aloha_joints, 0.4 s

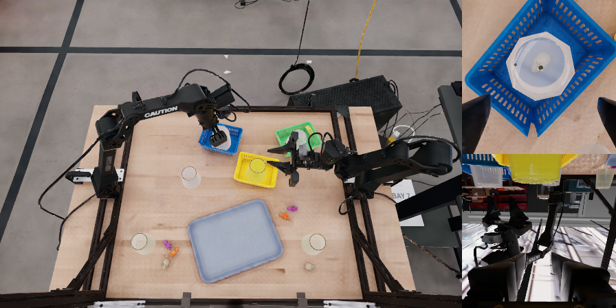R joints -17 73 11 63 -12 0, 65 -118 193, 8 100 1, -100 8 -1, 34. L joints 28 116 101 -64 0 0, 197 75 126, 9 -17 -98, -89 -45 0, 80. Camera -302 16 1030, 41 0 -91, 0 -100 1
[0.482, 2.024, 1.764, -1.112, -0.003, 0.005, 1.00, -0.291, 1.282, 0.185, 1.102, -0.207, 0.004, 0.42]

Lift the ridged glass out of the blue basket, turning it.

[0.485, 2.120, 1.909, -1.216, -0.003, 0.006, 1.00, -0.291, 1.304, 0.199, 1.112, -0.226, 0.004, 0.36]
